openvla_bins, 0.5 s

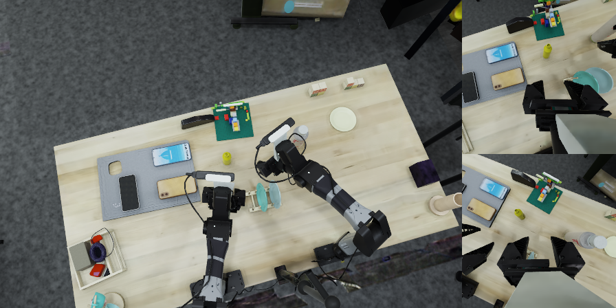R 137 3 1347, -41 -23 88, 77 -61 19, 68. L -21 129 1340, 6 -39 92, 100 8 -3, 68. Camera 1469, 0 -29 -96

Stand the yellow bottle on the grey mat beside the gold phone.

136 127 122 128 130 130 186 130 55 163 126 129 128 185
